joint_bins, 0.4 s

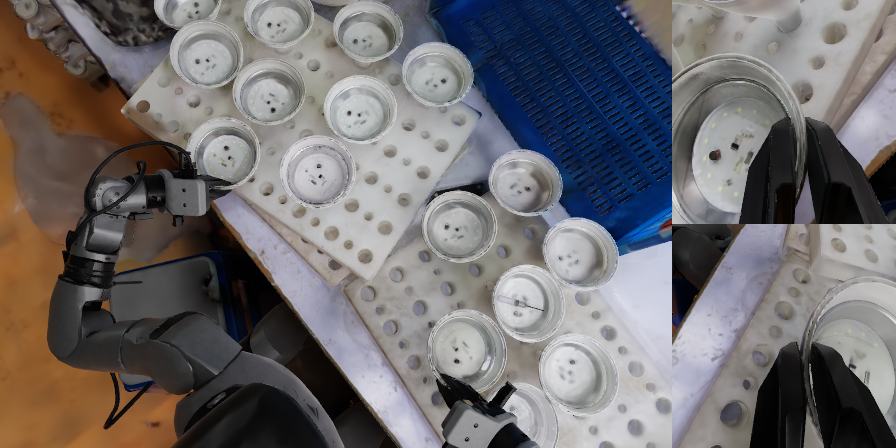R joints -42 -87 54 -15 41 -21 53, 214 -102 122, -2 80 -59, 90 27 33, 7. L joints 47 43 61 -16 -20 -4 -70, 147 337 114, 74 -28 -61, -61 -67 -42, 7. Camera 132 43 849, 15 18 -97, 77 -64 0

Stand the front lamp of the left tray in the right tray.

137 133 130 132 111 114 114 0 139 140 156 115 108 149 117 0
